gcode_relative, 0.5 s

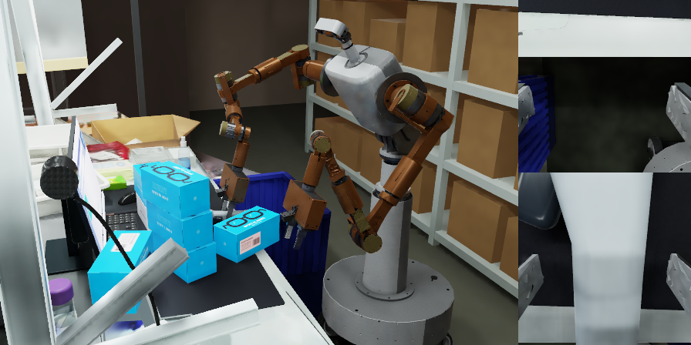R 511 55 521, 27 -1 -96, -2 -100 0, 57. L 433 450 590, 28 -1 -96, -1 -100 0, 61. Camera 979 1677 1279, -32 -88 -34, -94 34 0

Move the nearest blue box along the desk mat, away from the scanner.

T1 G91 G1 X-6.1 Y-0.8 Z23.1 A0.0 B0.0 C0.0 S56.3
T2 G91 G1 X-0.4 Y0.2 Z22.1 A0.0 B-0.3 C-0.1 S40.7
